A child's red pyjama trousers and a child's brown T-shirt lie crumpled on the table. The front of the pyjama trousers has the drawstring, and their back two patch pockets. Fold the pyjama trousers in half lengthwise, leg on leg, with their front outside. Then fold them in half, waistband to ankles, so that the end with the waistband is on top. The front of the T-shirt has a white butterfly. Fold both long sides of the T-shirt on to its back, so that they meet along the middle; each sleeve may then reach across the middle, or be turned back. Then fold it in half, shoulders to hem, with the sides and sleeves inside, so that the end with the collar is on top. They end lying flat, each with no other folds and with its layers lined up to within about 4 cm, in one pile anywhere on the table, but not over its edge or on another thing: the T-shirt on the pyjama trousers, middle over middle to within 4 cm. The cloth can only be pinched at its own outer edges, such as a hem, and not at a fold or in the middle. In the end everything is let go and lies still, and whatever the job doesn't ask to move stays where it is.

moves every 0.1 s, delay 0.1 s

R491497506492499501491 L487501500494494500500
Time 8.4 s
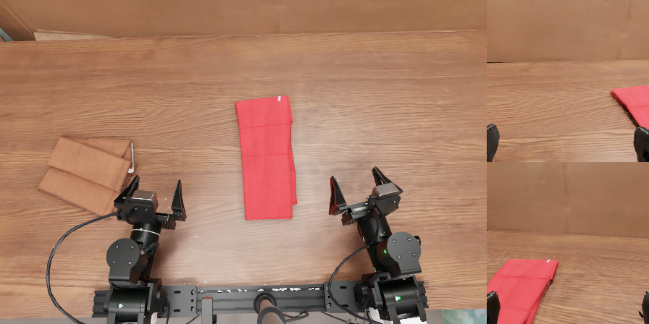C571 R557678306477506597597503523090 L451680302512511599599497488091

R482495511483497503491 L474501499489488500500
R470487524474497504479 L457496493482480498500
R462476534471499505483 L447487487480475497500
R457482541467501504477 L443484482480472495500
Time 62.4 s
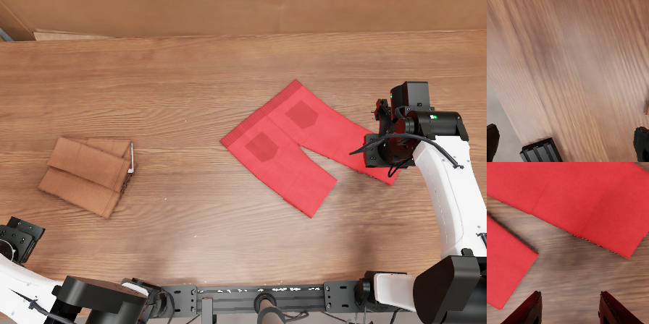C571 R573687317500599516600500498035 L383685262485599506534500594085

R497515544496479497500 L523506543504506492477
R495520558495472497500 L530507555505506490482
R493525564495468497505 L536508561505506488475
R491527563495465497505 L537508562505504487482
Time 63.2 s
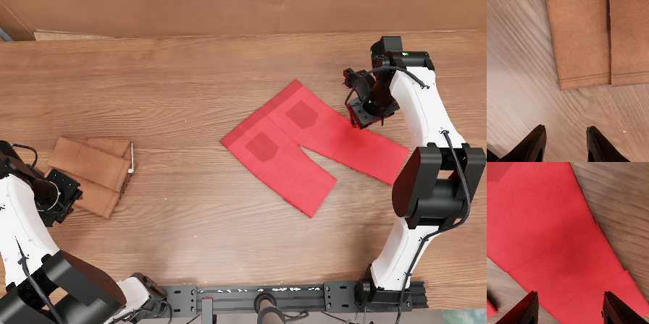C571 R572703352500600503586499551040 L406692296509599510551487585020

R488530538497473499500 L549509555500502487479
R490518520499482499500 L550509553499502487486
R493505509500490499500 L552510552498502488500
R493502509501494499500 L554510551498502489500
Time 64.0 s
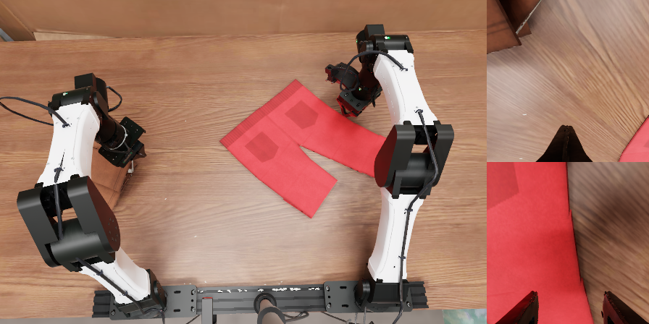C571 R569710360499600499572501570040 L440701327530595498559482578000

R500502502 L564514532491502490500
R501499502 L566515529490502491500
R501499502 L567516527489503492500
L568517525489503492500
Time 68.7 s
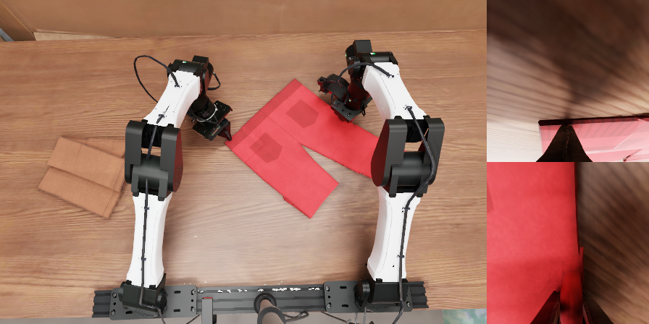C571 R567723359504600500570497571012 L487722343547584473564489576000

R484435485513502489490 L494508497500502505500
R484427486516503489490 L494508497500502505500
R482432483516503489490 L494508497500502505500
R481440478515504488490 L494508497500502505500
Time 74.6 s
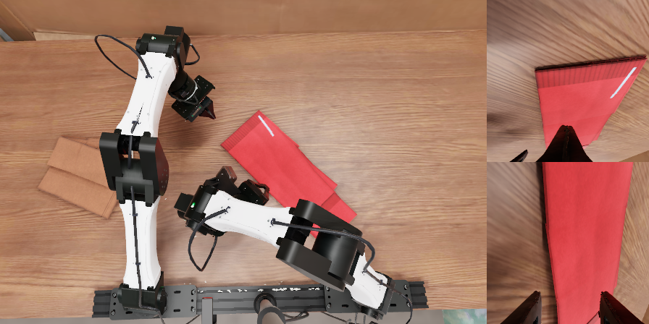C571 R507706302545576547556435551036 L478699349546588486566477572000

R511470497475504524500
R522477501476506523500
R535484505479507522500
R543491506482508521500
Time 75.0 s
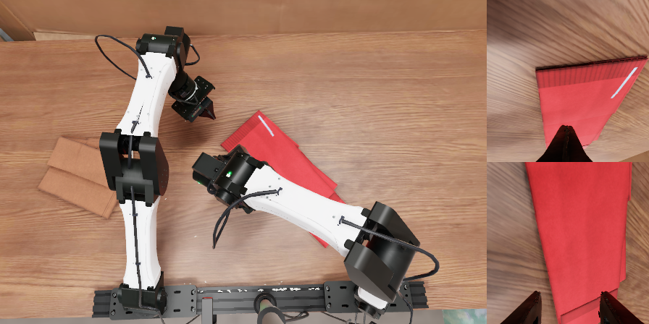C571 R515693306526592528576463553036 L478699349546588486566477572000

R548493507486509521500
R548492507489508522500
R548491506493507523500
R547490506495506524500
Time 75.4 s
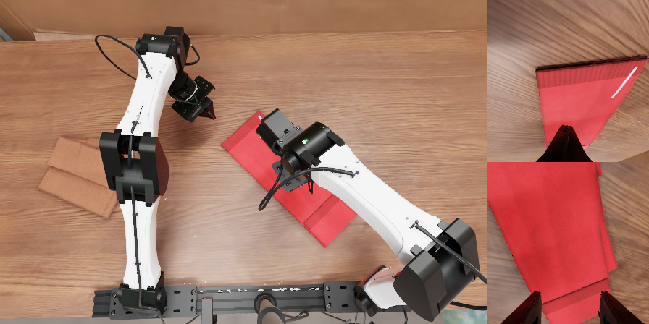C571 R535689311509598519591484539036 L478699349546587486566477572000

R526496501495501517500
R504501497496496511500
R491506495495493507500
R492506494496495505500
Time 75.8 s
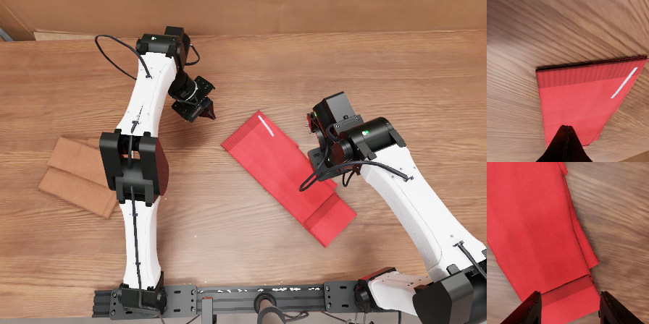C571 R544686313498598518594496535036 L477699349546587486566477572000

R494505496496496504500
R495505496497497503500
R496504498498498502500
R498504499
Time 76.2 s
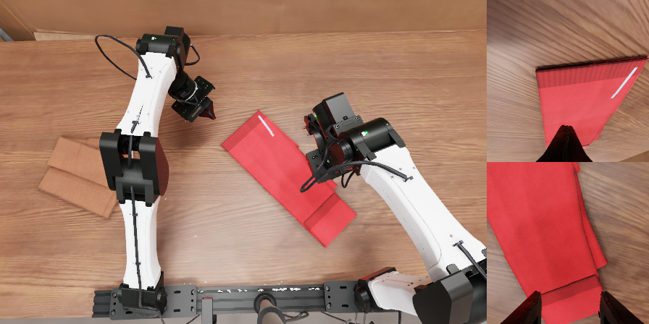C571 R542687312494599516593499538036 L478699349546587486566477572000

R499502500
R500502500
R501502500
R501502500
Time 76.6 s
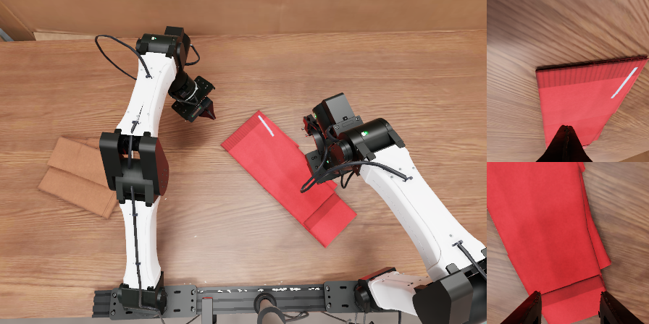C571 R542687311493599516592500538036 L478699349546587486566477572000

R501502500
R501502501
R501502501
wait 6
R494501506500492500500 L487498496502498501500
R487502512500484499500 L475495491503497503500
R476503522501472500500 L455486485507495505500
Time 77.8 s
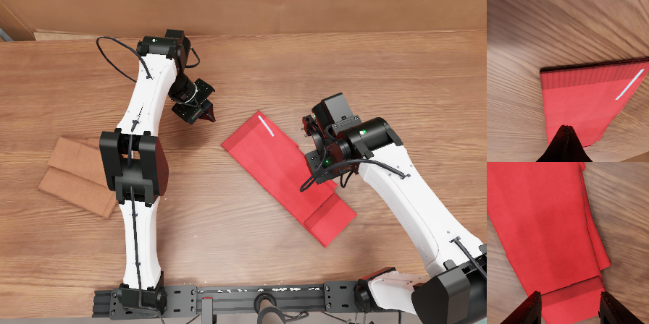C571 R542690312495599513591499542036 L476703346546587482565481574000

R466499530503463502500 L441473484513494507500
R460498533504456503500 L434468480515494509500
R457500531505453503500 L433472477515495510500
R454501529505451504500 L436479473512496511500
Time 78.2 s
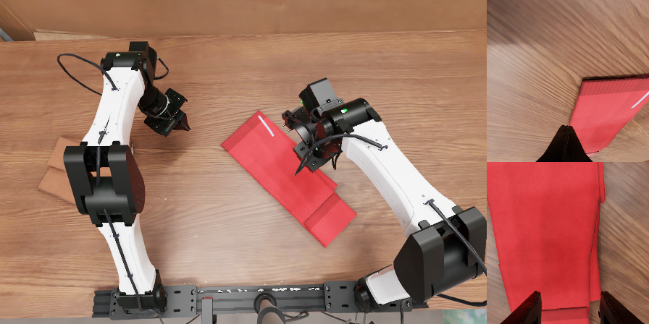C571 R534693323490599510570499571036 L457697339543590496558476578000

R454502528506451504500 L437483470511496512500
R453503528506450505505 L438484468510496513500
R453504527507450505505 L439483466510497513500
R452506525507450505500 L440483463509497514500
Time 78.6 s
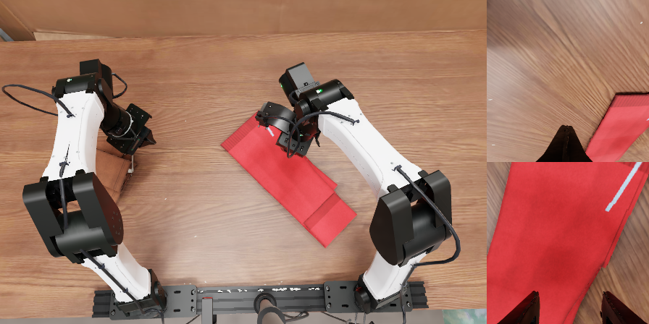C571 R522698333484598507532498595040 L437693327535594505553476581000

R452507523507450506500 L442485461508497515500
R452508522508450506500 L444486459506497515500
R453509520508450506500 L445486457505497515500
R454511517508451506500 L447488454504497516500
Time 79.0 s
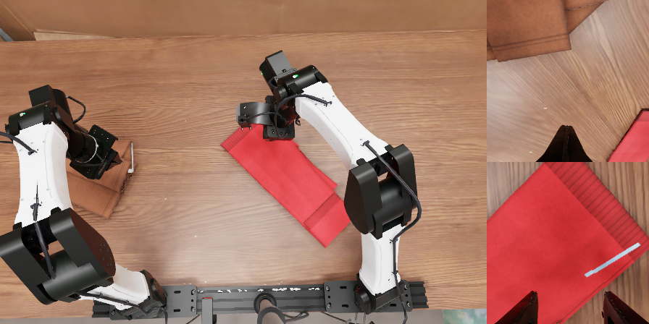C571 R509704344477597505481490598040 L418690311523596514547477585000

R454512516508451507500 L449488450503498516500
R454514514508451507500 L451489448501498516500
R454514514509451508500 L452490447500498517500
R465507506506464507500 L456491444497497516500
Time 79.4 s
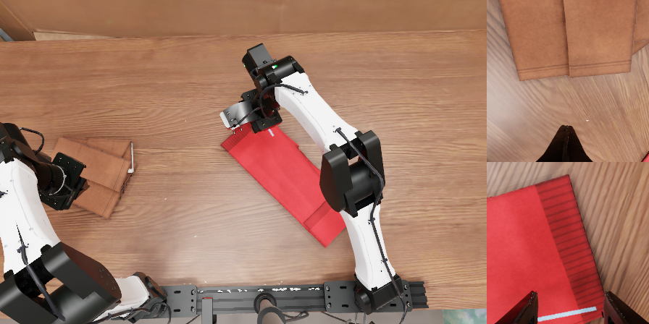C571 R499711351472596501445484582040 L405688296511598516543480588000

R476500498504477505500 L458492442496497516500
R484492494502487504500 L459492440495497516500
R485489495502492504500 L461493438494497515500
R486491495501494504500 L463493437492497515500
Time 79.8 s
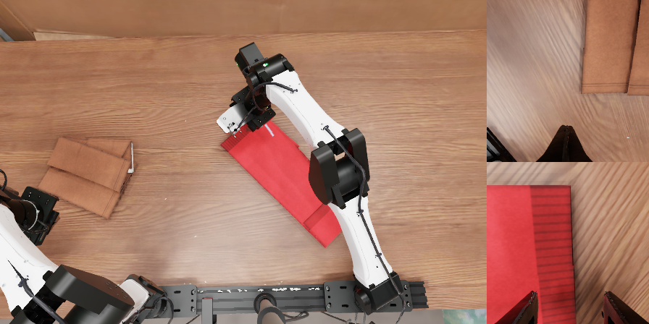C571 R496713352470596499433480571040 L392686277498599514535488593000

R487492494500496503500 L465493436491497515500
R489493495500497502500 L477494456492500511500
R493496497 L488494476494503508500
R497500499 L495495491496504506500
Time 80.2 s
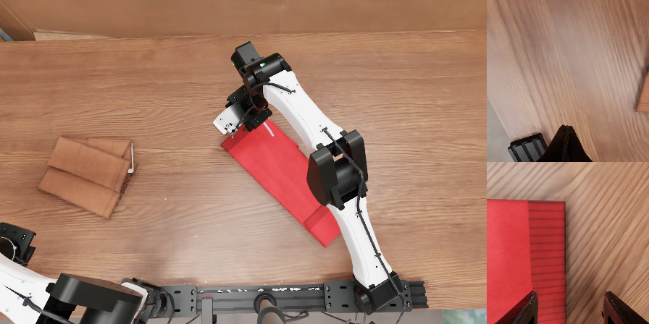C571 R492710351468595499431478568040 L385686263489599507532496595000

R501502499 L496495494498503505500
R501502500 L495494495498502505500
R501502500 L495494495498501504500
R501502500 L496495496498501504500
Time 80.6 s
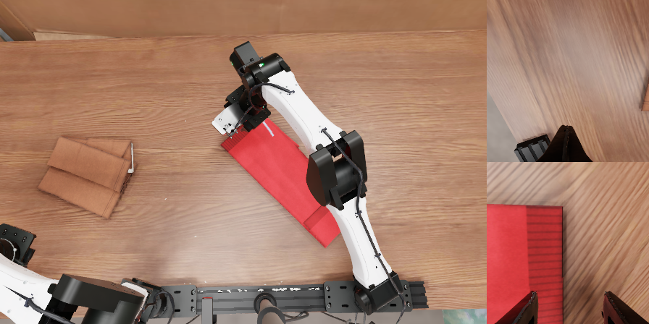C571 R492710351468595498430478568040 L384686262488599507534498594000

R501502500 L497496497
L498497499
hold
hold
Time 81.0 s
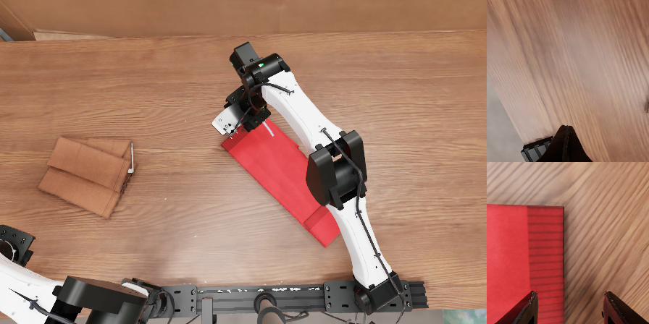C571 R492710351468595498430478568040 L384685261485599505535500594000

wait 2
R501506498499500499500
R501512496498500499500
R501521493496500498500
R500529491495500497500
R499529493496500497500
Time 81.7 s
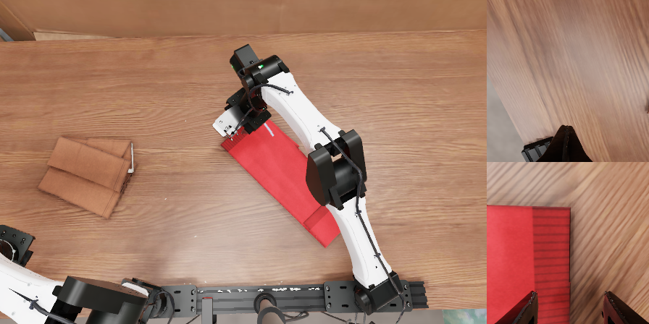C571 R493714349469595496430480569040 L384685261485599505535500594000

R499527493497500498500
R499520495
R500515496
R500512497
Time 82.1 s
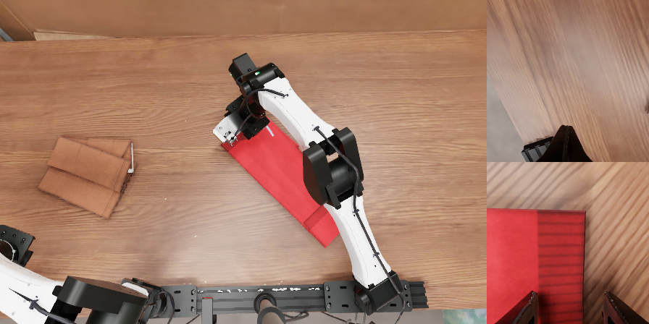C571 R493720348470595494429483569040 L384685261485599505535500594000

R500512498
R500512497499501499460
R501512496499501498460
R503511495498501497484
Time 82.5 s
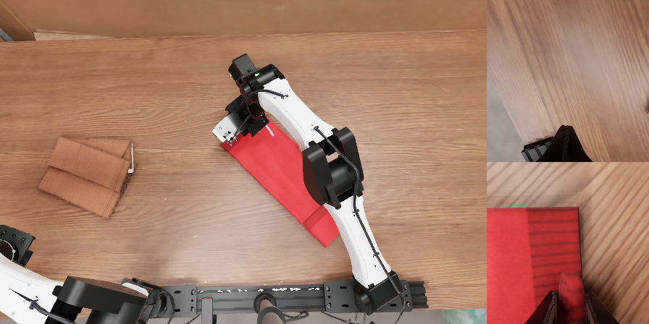C571 R492721349469595495430481568012 L384685261485599505535500594000

R502510495498501498489
R502509495498501498489
R502509495498501498489
R502509495498501498490
R502509495498501498490
R502508495498501498490
R502508495498501498490
R502508496
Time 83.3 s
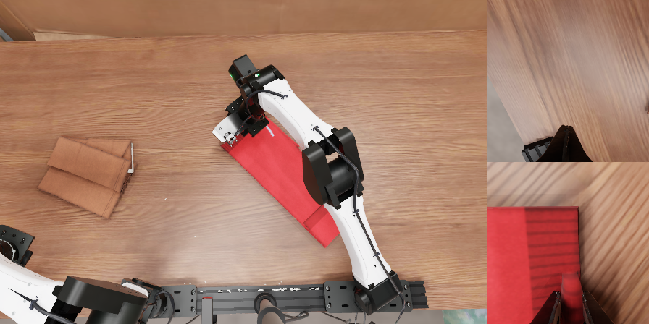C571 R492721349469595495430481569012 L384685261485599505535500594000

R502508495
R502508496
R502508496
R507495497499502499490
R511481498500505500490
R519460501502508501490
R525439506505512503490
R530420512510515506490
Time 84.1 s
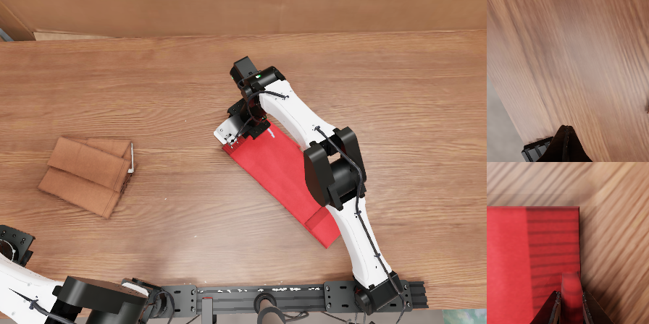C571 R494719346470595493432484572012 L384685261485599505535500594000

R537409516514517508490
R542410514516518508490
R543417511516519508490
R546423509517520508490
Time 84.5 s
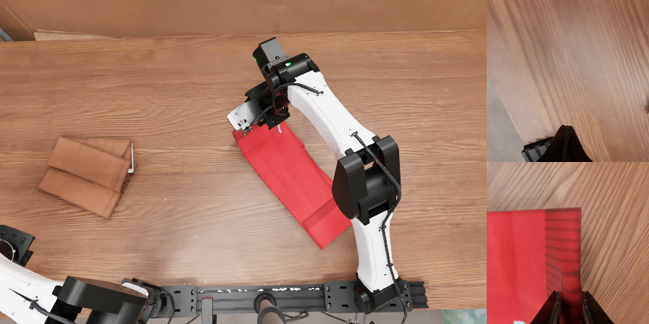C571 R506695349464593510447471579012 L384685261485599505535500594000

R548425507518520508490
R552426506518521508490
R553426505518521507490
R554428504518522506490
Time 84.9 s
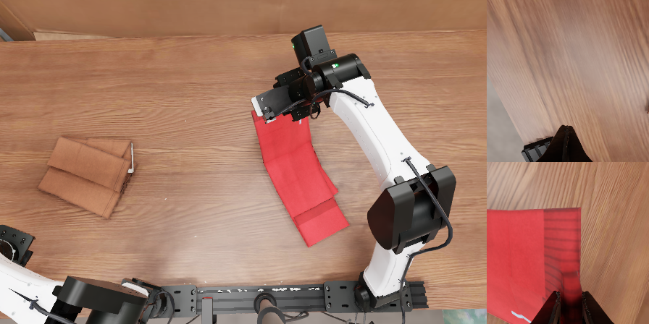C571 R520676350461587531465455582012 L384685261485599505535500594000

R555431503518522505490
R558433502519523503490
R561435501519524502490
R564436500518525501490
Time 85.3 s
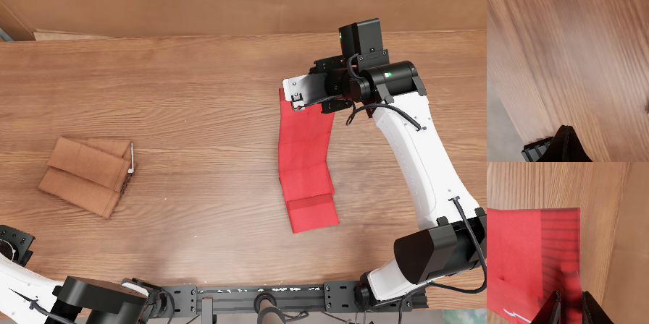C571 R536659351467579552485441579012 L384685261485599505535500594000

R566437500518526500490
R566437500519526500490
R566435499519526499490
R568434497519527499490
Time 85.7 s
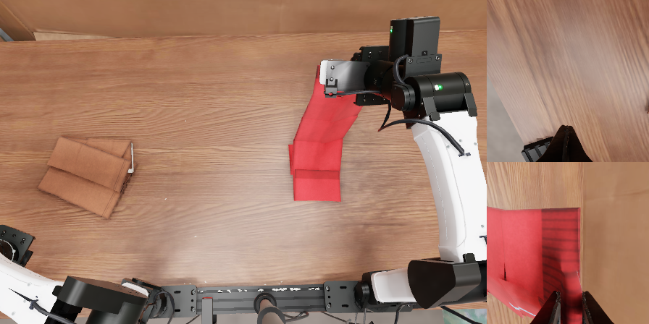C571 R555646352482571568503431572012 L384685261485599505535500594000

R569431497520527498490
R570429495520527496490
R571428493520528495490
R573430491519529493490
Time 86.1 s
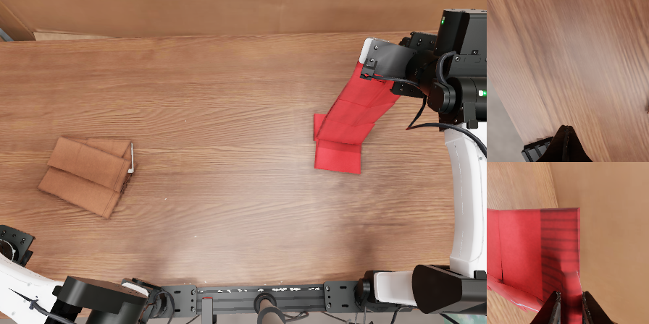C571 R575634353503563578518423561012 L384685261485599505535500594000

R575434490518530492490
R577438489516530492490
R578444491515531492490
R578450491513531491490
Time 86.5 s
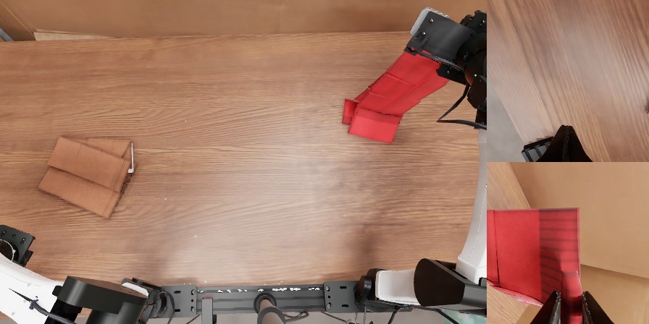C571 R597619352529551581527414544012 L384685261485599505535500594000

R577452490512531491490
R577450488513531489490
R577449485514531488490
R577449483514532485490
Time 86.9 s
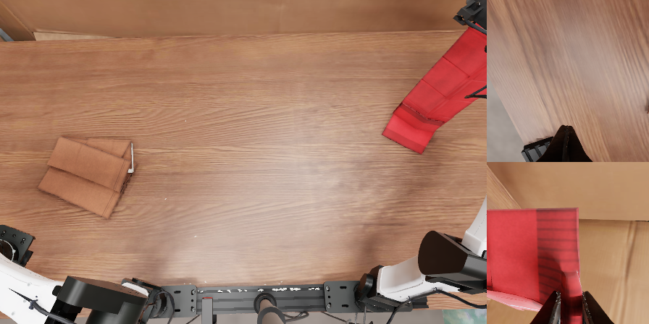C571 R620611354555541573529409529012 L384685261485599505535500594000

R578449481514532482490
R578452479513533479490
R577455476511533478490
R553465475507525483490
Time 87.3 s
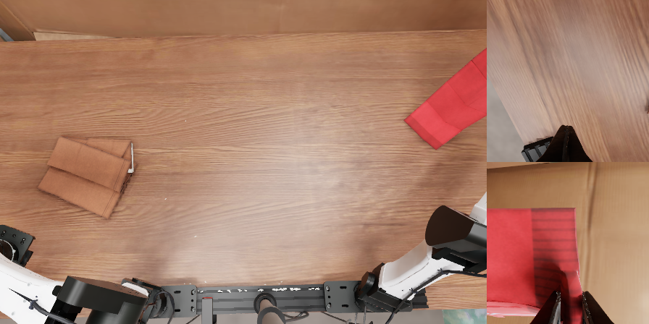C571 R643601355579519558518402508012 L384685261485599505535500594000

R529473475503516490490
R511474477502510493490
R506473479504507494490
R505476481504505495490
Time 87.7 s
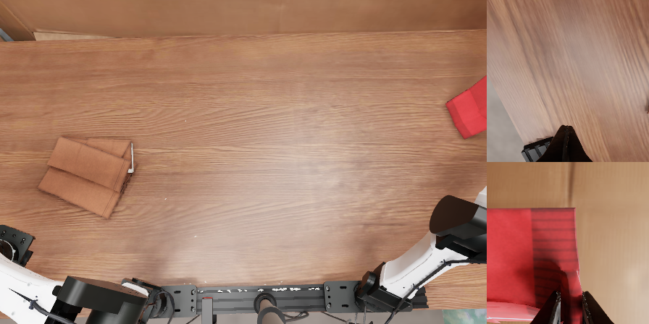C571 R650600353586515549513401508012 L384685261485599505535500594000

R504477483504505496490
R503480484503504497490
R502481486503503497490
R501490491
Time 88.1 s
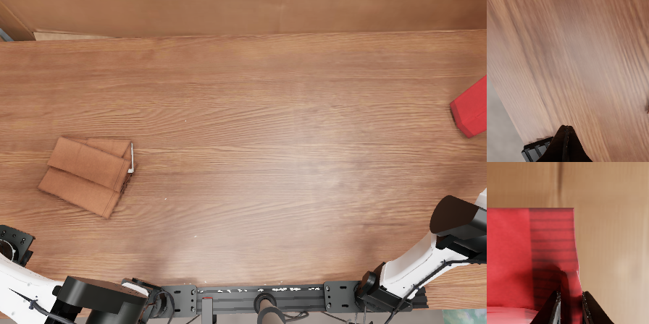C571 R651596351588511546510401505012 L384685261485599505535500594000

R499494494
R498494496
R497494497
R497494497
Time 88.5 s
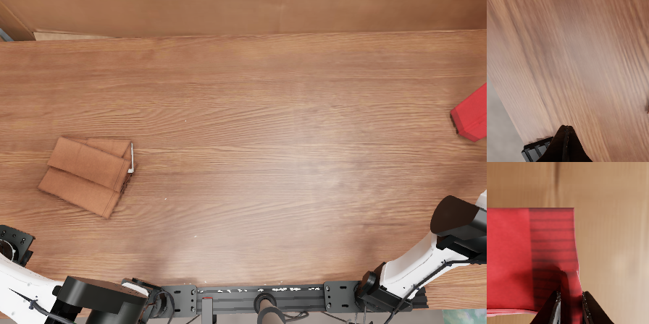C571 R651596350588511545509401505012 L384685261485599505535500594000

R498495497
R498496498
hold
hold
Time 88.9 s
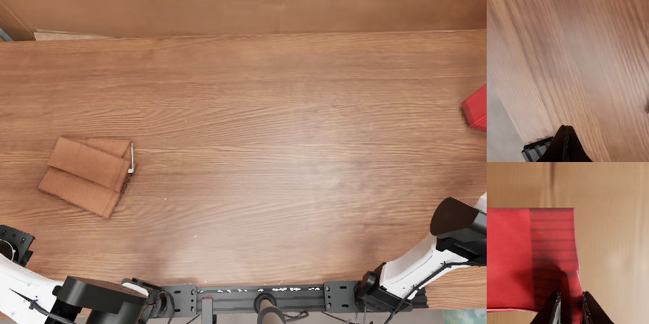C571 R651594349589510545509400504012 L384685262485599505535500594000

R500502502
R500502502
R500502502
R500502502
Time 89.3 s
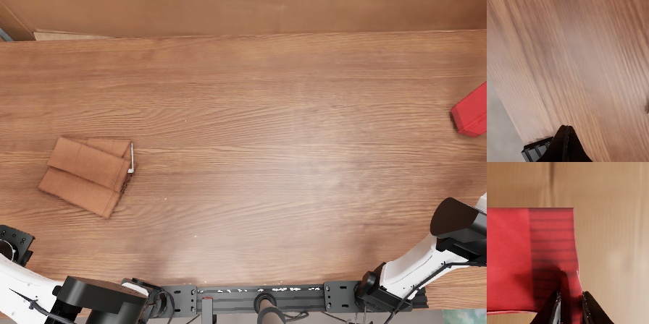C571 R651594349589510545509400504012 L384685262485599505535500594000

R500502501
R500502502
R500502502
R500502501
